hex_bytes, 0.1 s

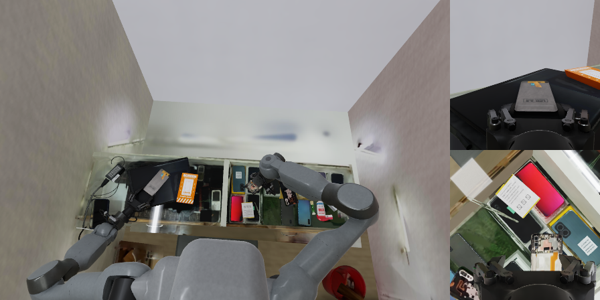R 195 1253 364, 0 100 0, -72 0 69, 88. L -387 1320 360, 55 22 81, 83 0 -56, 71. Camera 1360, 1 91 42, 100 -1 0

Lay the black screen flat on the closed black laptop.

8008008008008008000157FE8077FE80580780A196
